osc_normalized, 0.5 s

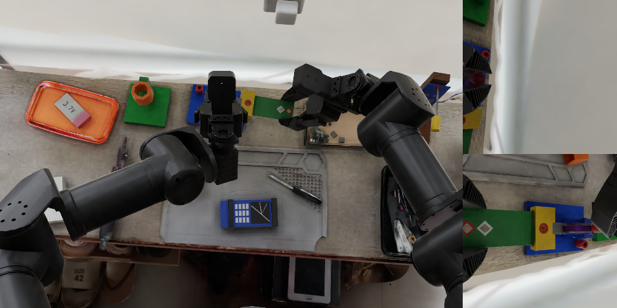R 553 -61 58, 7 59 -80, 99 -11 1, 46. L 564 86 133, 76 6 -65, 4 -100 -4, 13. Camera 155 48 1155, 26 1 -97, 4 -100 0

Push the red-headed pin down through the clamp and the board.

[0.010, -0.036, -0.014, -0.006, 0.007, -0.032, 0.99, 0.060, 0.203, 0.014, 0.061, -0.022, 0.083, 1.00]
